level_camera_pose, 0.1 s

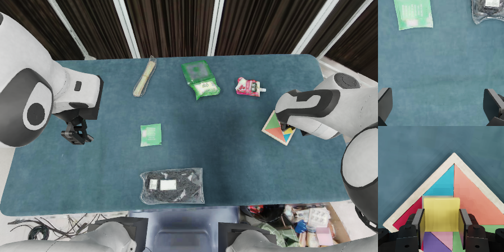R 421 786 301, 0 100 -1, -98 -1 -18, 32. L -257 523 210, 3 100 0, -1 0 -100, 85. Camera 833, 1 93 36, 100 -1 0
R605696325500600499402499482032 L436631303503600500499500400085

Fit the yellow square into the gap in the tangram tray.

R606700326500600500402500482021
